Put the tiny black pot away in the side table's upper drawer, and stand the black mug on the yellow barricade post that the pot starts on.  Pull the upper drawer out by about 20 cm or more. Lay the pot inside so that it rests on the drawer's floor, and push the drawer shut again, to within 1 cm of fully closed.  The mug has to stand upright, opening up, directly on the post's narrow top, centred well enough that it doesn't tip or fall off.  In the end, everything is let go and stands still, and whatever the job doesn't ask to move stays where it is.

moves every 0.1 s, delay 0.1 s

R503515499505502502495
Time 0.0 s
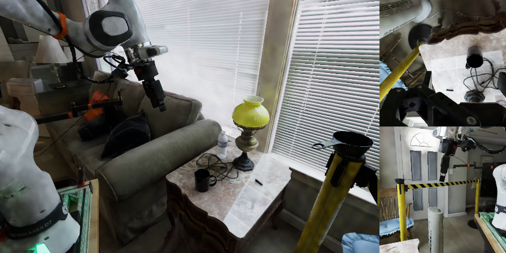C527 R475565402527596493457519588083e371479327

R506529499511504505495
R508537499514504506500
R509545498516504507495
R509547499517504508495
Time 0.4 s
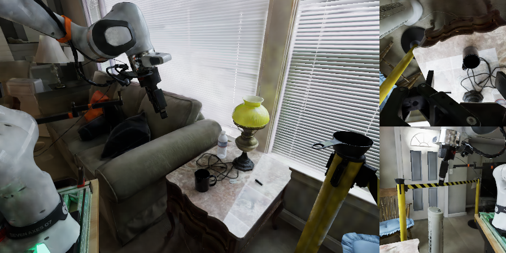C527 R477572401522597499460510591078e373479327

R507544501517504507500
R508544501517504507495
R509545501518504506495
R508541501516503506500
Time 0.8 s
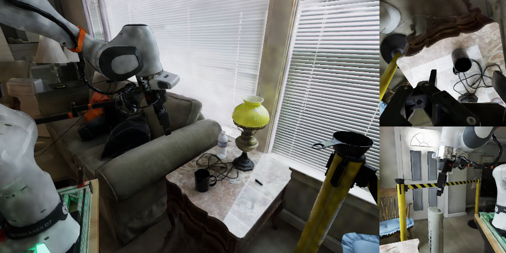C527 R480587400514598517466489593068e382476327

R509543500516504506495
R510545501517504506495
R510542501516504505500
R512545499515504505495
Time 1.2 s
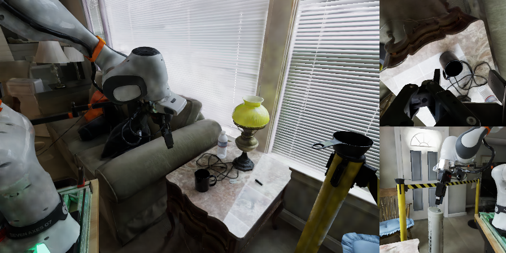C527 R481599400507594533472470591063e393475329

R513546498515505505495
R514543498513504504500
R517544497513504504495
R520545499514505504495
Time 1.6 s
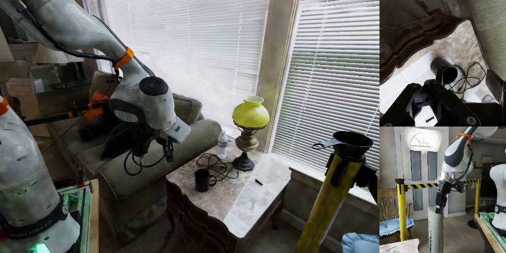C527 R482611400502588547480455587057e405475333

R519542501513504504500
R521544501514504505494
R521545502515504505494
R521544501514504505500
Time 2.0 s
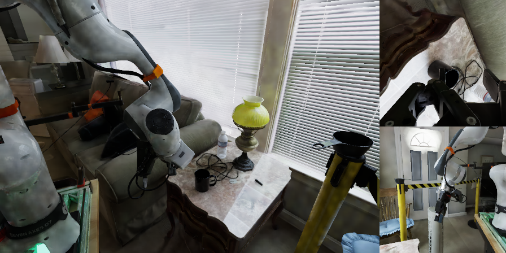C527 R484624399499579561489439579046e420479345

R522547499514504505495
R521549499515505505495
R521549499515505505500
R520551498515505505493
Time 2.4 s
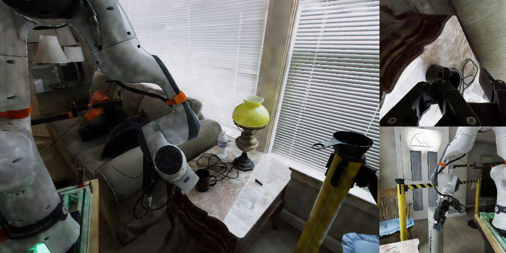C527 R487635399497570571497429570041e434486353

R520553499514505505493
R519554500514505505495
R516541502510503503500
R515542503510503502500
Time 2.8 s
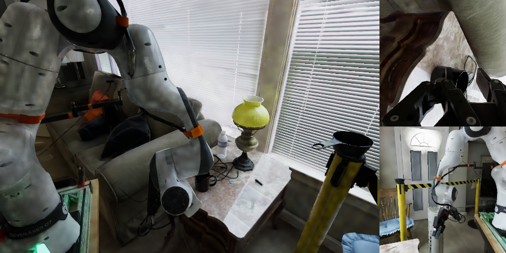C527 R490649398497559580506420560034e450499359

R515542505511503502500
R515545506513504503500
R513536503510503502500
R513540502510504502500
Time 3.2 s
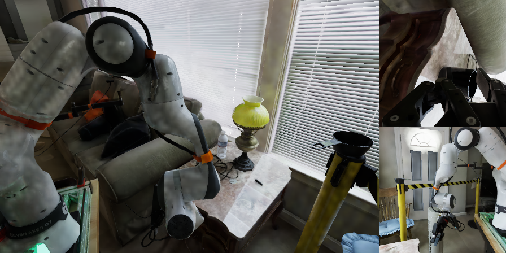C527 R492660399497551586511415551034e462513360

R514542504510504502500
R514545506511504503500
R512536505509503501500
R512539504508503501500
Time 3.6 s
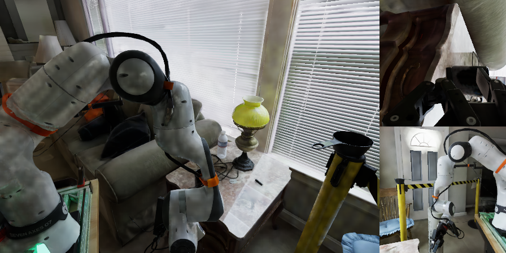C527 R494672399497544590516411543034e470527359

R512541505508503501500
R513545507509504501500
R512535506507503500500
R511538506507503501500
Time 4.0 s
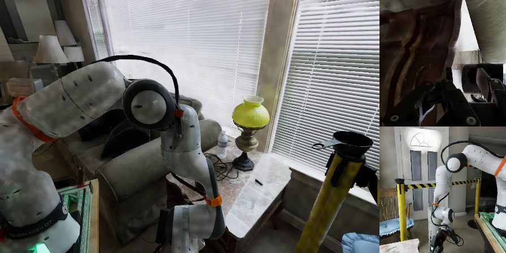C527 R496683400498538593520409537034e475541356

R512540506507503501500
R513542507508504501500
R512535505507503501500
R511532504506503501500
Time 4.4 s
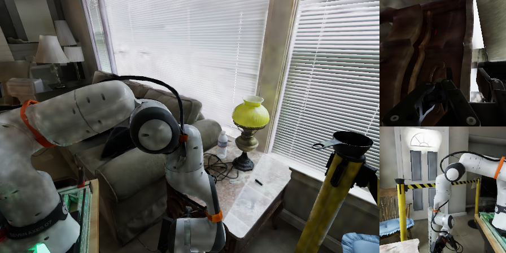C527 R497694401499533594521408533034e478554353

R511528504506503502500
R511524505505503502500
R511520505505503502500
R509516504504503502500
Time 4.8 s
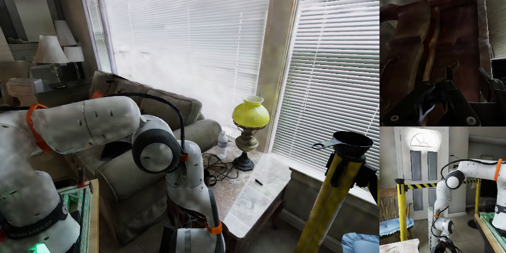C527 R498704402500529596522407528034e478566351

R509513503504503502500
R509511502503503502500
R508509502503503502500
R508508502503503502500
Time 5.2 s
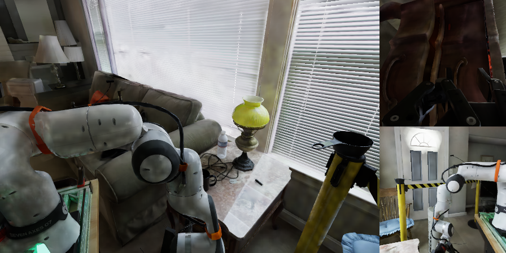C527 R498707402500528596523406527034e477571350

R508508502504503502500e499516487
R507506502503502502500e500512488
R506503501503502502500
R504502500
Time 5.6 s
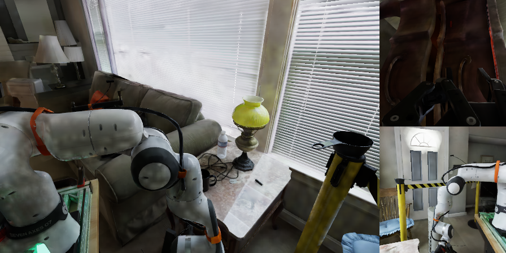C527 R499710403502526597524406525034e477575348

R503500500
R502499500
R502499500
R502499500
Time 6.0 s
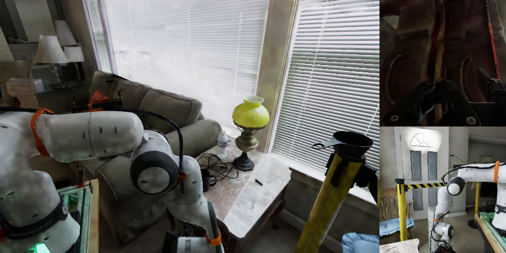C527 R500710403502525597524406524034e477576347

hold
hold
hold
hold
